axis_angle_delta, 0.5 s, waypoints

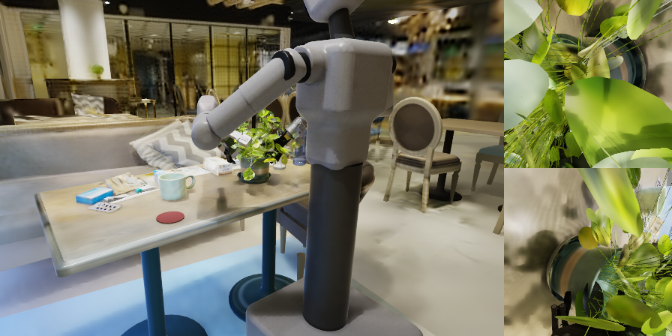R 382 -44 112, 33 65 -68, 30 61 73, 70. L 468 55 110, 15 -64 -75, -8 75 -66, 69. Camera -632 870 433, 75 -61 -27, -63 -77 0

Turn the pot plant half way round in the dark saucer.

right position: -0.2 0.3 0.1; rotation: 0.26 0.94 0.23 0.2; gripper: 7.0
left position: 0.0 -0.6 0.1; rotation: -0.73 -0.30 -0.61 1.1; gripper: 7.0
